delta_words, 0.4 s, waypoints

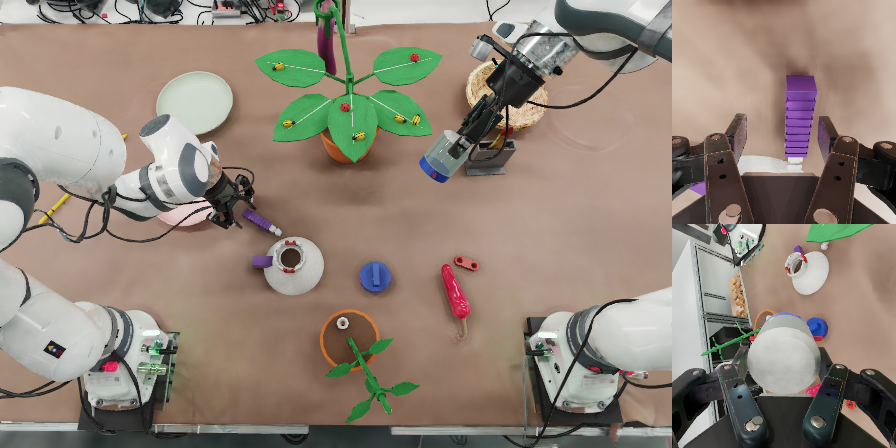R 210 659 390, -55 70 -46, 25 66 71, 65. L -246 1006 396, 30 94 -17, 51 -1 86, 55. Camera 1053, -1 94 35, 100 1 0

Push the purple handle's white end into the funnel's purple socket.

R left 1 tipaway 0 close 40 L right 11 down 24 away 7 cw 1 tipleft 1 close 1
